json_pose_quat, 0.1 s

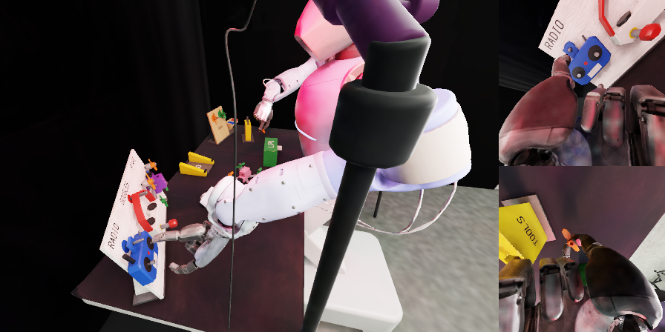R 331 -363 71, 12 -21 -97, -65 -75 8, 14, tips -48 -78 196, -45 -99 196, -28 -75 101, -8 -76 93, 11 -84 84. L 475 525 149, 98 -4 -18, -18 -2 -98, 86, tips -60 47 197, -61 149 196, -28 79 96, -7 80 91, 13 87 82. Camera 236 816 597, 12 -82 -55, -99 -15 0
{"right": {"position": [0.331, -0.363, 0.071], "rotation": [0.080, 0.932, -0.341, 0.096], "gripper": 0.014, "thumb": [-0.048, -0.078, 0.196], "index": [-0.045, -0.099, 0.196], "middle": [-0.028, -0.075, 0.101], "ring": [-0.008, -0.076, 0.093], "little": [0.011, -0.084, 0.084]}, "left": {"position": [0.475, 0.525, 0.149], "rotation": [0.436, -0.540, 0.548, -0.467], "gripper": 0.086, "thumb": [-0.060, 0.047, 0.197], "index": [-0.061, 0.149, 0.196], "middle": [-0.028, 0.079, 0.096], "ring": [-0.007, 0.080, 0.091], "little": [0.013, 0.087, 0.082]}}

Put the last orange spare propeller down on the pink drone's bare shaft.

{"right": {"position": [0.334, -0.351, 0.076], "rotation": [0.088, 0.929, -0.344, 0.099], "gripper": 0.007, "middle": [-0.028, -0.074, 0.101]}, "left": {"position": [0.472, 0.515, 0.148], "rotation": [0.432, -0.511, 0.566, -0.482], "gripper": 0.088, "thumb": [-0.060, 0.048, 0.197], "index": [-0.060, 0.148, 0.197]}}
